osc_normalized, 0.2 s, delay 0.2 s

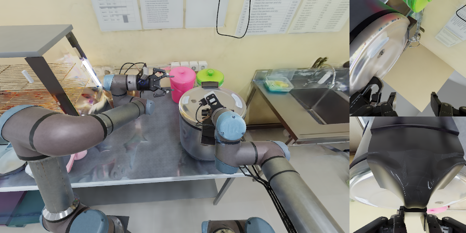R 455 -176 406, 83 -6 -56, 4 100 -5, 28. L 569 29 473, 13 -99 -7, 61 2 79, 60. Camera -85 -9 916, 69 3 -72, 4 -100 0

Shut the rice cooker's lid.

[-0.001, 0.002, 0.002, -0.001, 0.005, -0.003, -0.60, 0.000, 0.000, 0.000, 0.000, 0.000, 0.000, -0.36]
